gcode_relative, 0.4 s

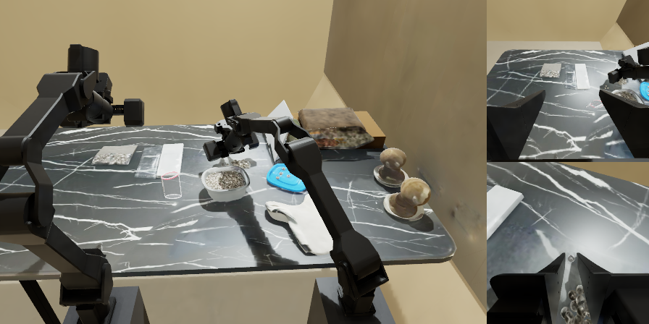R 583 -1 18, 57 27 -78, 43 -90 0, 17. L 350 276 278, 75 1 -66, 0 -100 -1, 86. Camera -415 -13 675, 82 -4 -57, -5 -100 0

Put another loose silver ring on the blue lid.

T1 G91 G1 X-0.1 Y0.2 Z-3.4 A0.0 B0.0 C0.0 S4.2
